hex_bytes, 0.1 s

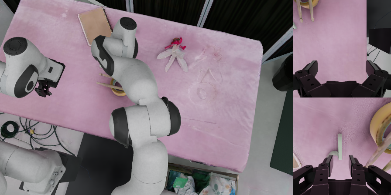R -186 1255 553, -34 94 -5, 14 0 -99, 29. L -385 1054 355, 1 100 -2, -30 -1 -95, 85. Camera 1355, 0 96 27, 100 0 0

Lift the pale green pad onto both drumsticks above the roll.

8287F58B37F28007EBA91800800800800800800003
